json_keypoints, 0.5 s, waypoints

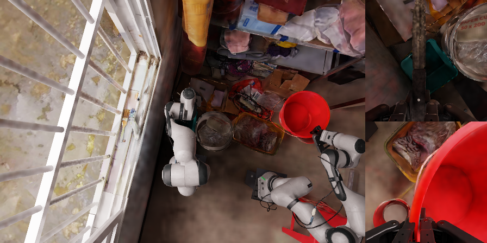R 385 -416 719, 20 17 -96, 73 63 27, 5. L 386 425 605, -7 2 -100, -56 -83 2, 21. Camera 138 382 2176, 9 3 -100, 22 -98 -1
{"right": {"points": [360.2, -436.9, 834.5, 375.6, -424.1, 715.5, 393.9, -408.3, 722.2]}, "left": {"points": [393.7, 422.4, 725.0, 374.1, 407.7, 605.8, 397.3, 442.0, 604.9]}}

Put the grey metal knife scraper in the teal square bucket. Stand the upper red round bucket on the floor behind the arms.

{"right": {"points": [366.0, -300.6, 894.8, 382.6, -278.5, 777.6, 395.2, -264.3, 783.7]}, "left": {"points": [328.1, 451.0, 526.6, 315.8, 449.5, 406.9, 328.0, 465.4, 407.1]}}
